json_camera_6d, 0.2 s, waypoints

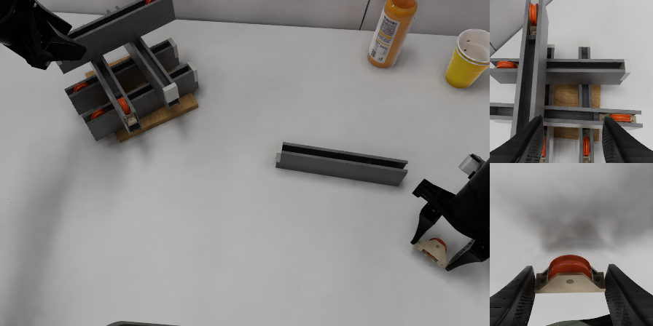R 274 122 669, -26 68 69, 72 61 -33, 49. L -238 -166 629, 52 5 85, 57 72 -39, 42. Camera 687, 0 -47 -88
{"right": {"position": [0.274, 0.122, 0.669], "rotation": [0.643, -0.412, 0.646, 0.720, 0.612, -0.327], "gripper": 0.049}, "left": {"position": [-0.238, -0.166, 0.629], "rotation": [0.639, -0.687, -0.347, 0.566, 0.725, -0.392], "gripper": 0.042}}

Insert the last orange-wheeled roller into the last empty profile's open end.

{"right": {"position": [0.277, 0.103, 0.649], "rotation": [0.660, -0.491, 0.569, 0.708, 0.659, -0.253], "gripper": 0.006}, "left": {"position": [-0.238, -0.166, 0.629], "rotation": [0.639, -0.687, -0.347, 0.567, 0.725, -0.392], "gripper": 0.042}}
